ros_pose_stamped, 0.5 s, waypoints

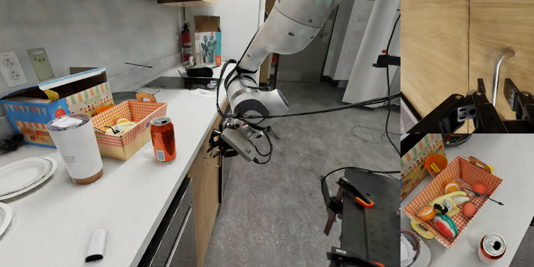R 650 -108 85, 67 11 -73, 70 22 68, 29. Camera 301 501 547, 49 -73 -47, -84 -54 -3
pose: {position: {x: 0.6501, y: -0.1083, z: 0.0845}, orientation: {x: 0.566, y: 0.739, z: 0.265, w: 0.251}}
gripper: {position: 0.0293}

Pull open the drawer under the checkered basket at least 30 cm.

pose: {position: {x: 0.6501, y: -0.1025, z: 0.0837}, orientation: {x: 0.570, y: 0.739, z: 0.261, w: 0.246}}
gripper: {position: 0.0294}
